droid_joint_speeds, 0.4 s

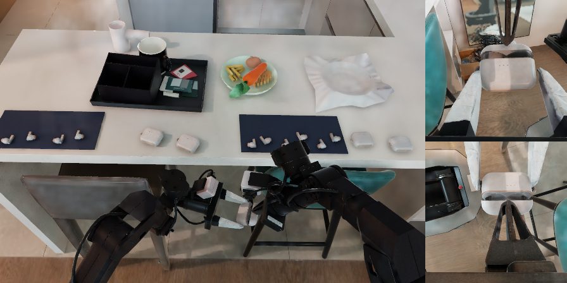R joints 26 122 -96 45 25 -47, 348 -85 43, 10 51 -86, 98 -20 0, 0. L joints -29 153 -73 -83 -72 -7, 357 -54 9, -21 -98 -2, -98 21 0, 59. Camera 5 15 751, 61 2 -79, 6 -100 2

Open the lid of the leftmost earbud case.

[-0.04, -0.03, 0.11, -0.06, 0.01, -0.05, 1.00, 0.00, 0.00, 0.00, 0.00, 0.00, 0.01, 0.81]
